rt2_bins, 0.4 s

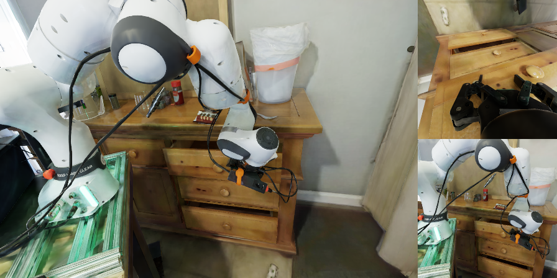R 528 57 -210, 3 61 -80, -77 52 37, 87. Camera 224 -584 354, 24 85 -47, 94 -32 -11

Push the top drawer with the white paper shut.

0 139 145 128 133 128 125 0
